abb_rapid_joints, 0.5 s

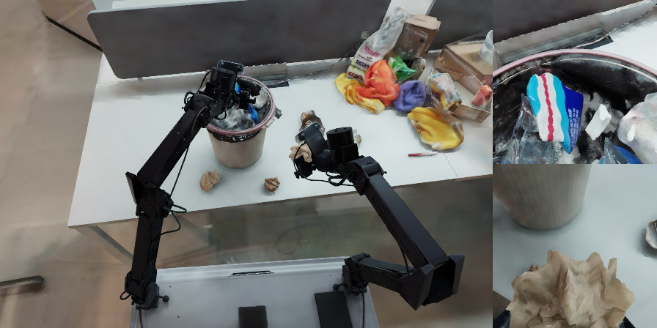R joints 14 65 60 -37 -11 -11, 324 -182 221, 63 37 -69, 51 -86 0, 61. L joints -33 126 135 -42 -13 -7, 537 18 285, 79 -25 -56, -30 -96 0, 57. Camera -158 13 957, 54 -2 -84, -7 -100 -1
T_ROB_R: MoveAbsJ [14.1,65.0,60.2,-37.0,-11.3,-10.6], vmax, fine, tool0;
T_ROB_R: g_MoveTo 60.5;
T_ROB_L: MoveAbsJ [-33.2,125.6,134.6,-42.4,-13.0,-7.1], vmax, fine, tool0;
T_ROB_L: g_MoveTo 56.8;

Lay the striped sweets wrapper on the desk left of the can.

T_ROB_R: g_MoveTo 20.0;
T_ROB_L: MoveAbsJ [-31.3,133.0,139.9,-39.1,-10.8,-5.1], vmax, fine, tool0;
T_ROB_L: g_MoveTo 57.2;
